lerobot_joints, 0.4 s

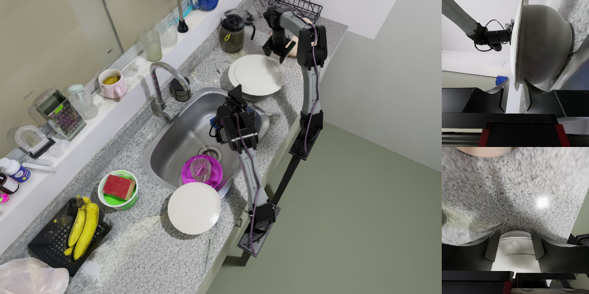R joints -40 121 106 -68 16 59, 308 -516 250, -9 -29 -95, -98 18 3, 72. L joints -41 146 78 84 58 76, 352 -239 261, -17 -97 15, -3 -14 -99, 34. Camera -17 549 1223, 26 -44 -86, -86 -52 0
{"right_j1.pos": -40.5, "right_j2.pos": 120.7, "right_j3.pos": 106.1, "right_j4.pos": -68.2, "right_j5.pos": 16.1, "right_j6.pos": 58.7, "right_grip.pos": 83, "left_j1.pos": -40.7, "left_j2.pos": 145.9, "left_j3.pos": 77.9, "left_j4.pos": 84.0, "left_j5.pos": 58.2, "left_j6.pos": 76.0, "left_grip.pos": 39}

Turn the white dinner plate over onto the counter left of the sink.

{"right_j1.pos": -38.1, "right_j2.pos": 118.1, "right_j3.pos": 104.6, "right_j4.pos": -68.5, "right_j5.pos": 15.7, "right_j6.pos": 60.7, "right_grip.pos": 82, "left_j1.pos": -40.7, "left_j2.pos": 145.9, "left_j3.pos": 77.9, "left_j4.pos": 84.0, "left_j5.pos": 58.2, "left_j6.pos": 76.0, "left_grip.pos": 39}
